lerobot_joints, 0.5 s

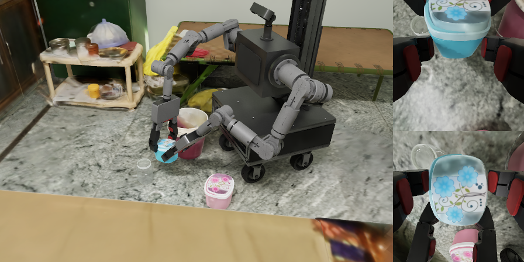R joints -11 105 143 21 -64 60 96, 548 -95 211, 13 4 -99, -86 -49 -14, 102. L joints -109 -92 145 -97 -15 69 6, 512 -19 193, 33 -55 -77, -91 -41 -10, 106. Camera 911 1474 1402, -28 -78 -56, -94 34 0
{"right_j1.pos": -11.0, "right_j2.pos": 105.3, "right_j3.pos": 143.2, "right_j4.pos": 21.5, "right_j5.pos": -64.1, "right_j6.pos": 60.3, "right_j7.pos": 95.9, "right_grip.pos": 96, "left_j1.pos": -109.0, "left_j2.pos": -92.0, "left_j3.pos": 145.4, "left_j4.pos": -96.9, "left_j5.pos": -14.8, "left_j6.pos": 69.1, "left_j7.pos": 6.1, "left_grip.pos": 100}

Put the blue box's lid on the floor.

{"right_j1.pos": -10.9, "right_j2.pos": 105.2, "right_j3.pos": 143.4, "right_j4.pos": 21.5, "right_j5.pos": -64.1, "right_j6.pos": 60.3, "right_j7.pos": 95.8, "right_grip.pos": 80, "left_j1.pos": -108.5, "left_j2.pos": -93.9, "left_j3.pos": 145.2, "left_j4.pos": -91.6, "left_j5.pos": -13.8, "left_j6.pos": 65.0, "left_j7.pos": 7.4, "left_grip.pos": 100}
